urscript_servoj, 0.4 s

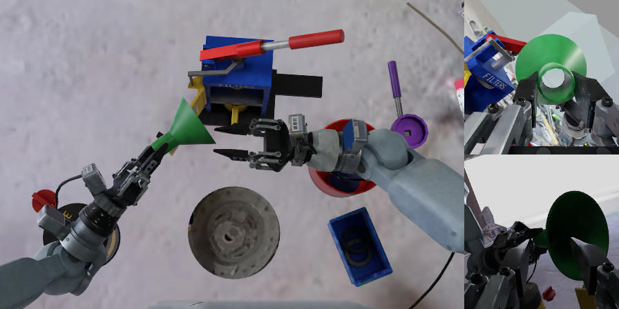R joints -41 49 -33 81 60 25 -56, 347 45 345, 7 99 15, 97 -3 -24, 40. L joints 58 -29 44 -90 -118 -40 63, 341 150 330, 72 -65 23, -51 -29 81, 30. Camera 127 26 1329, 19 0 -98, 0 -100 0
servoj([-0.7211, 0.8495, -0.5819, 1.4077, 1.0531, 0.4352, -0.9797]) # right
rq_move(154) # right
servoj([1.0210, -0.5137, 0.7677, -1.5713, -2.0573, -0.6980, 1.0986]) # left
rq_move(179) # left

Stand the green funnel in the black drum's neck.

servoj([-0.7123, 0.8776, -0.5904, 1.4162, 1.0350, 0.4242, -0.9542]) # right
rq_move(255) # right
rq_move(255) # left
